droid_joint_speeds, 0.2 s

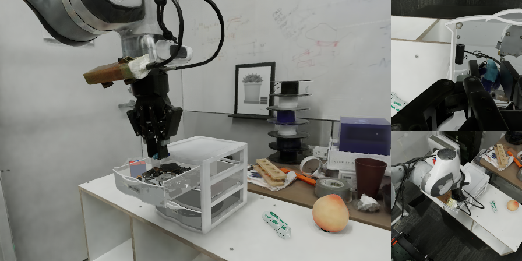R joints 2 3 -5 -125 -6 128 -3, 539 -41 206, -1 -7 -100, -6 100 -7, 27. Camera 230 -414 339, 74 64 -19, 65 -76 -4

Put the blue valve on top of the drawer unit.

[0.00, 0.64, 0.02, 0.87, 0.07, -0.23, -0.03, 1.00]
